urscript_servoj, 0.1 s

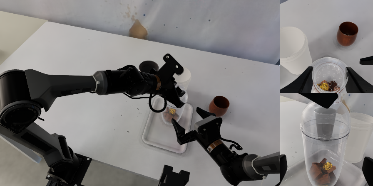R joints 46 94 -10 -1 -68 1, 250 -60 140, 71 68 -20, 69 -72 0, 99. L joints -45 84 -57 2 15 -3, 304 -4 212, 56 -53 -63, -69 -72 -1, 40. Camera -125 1 727, 58 18 -80, 29 -96 0
servoj([0.8108, 1.6468, -0.1783, -0.0095, -1.1825, 0.0247]) # right
rq_move(3) # right
servoj([-0.7849, 1.4682, -0.9864, 0.0419, 0.2595, -0.0513]) # left
rq_move(152) # left

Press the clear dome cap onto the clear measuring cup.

rq_move(0) # right
servoj([-0.7864, 1.4760, -0.9868, 0.0484, 0.2800, -0.0563]) # left
rq_move(184) # left
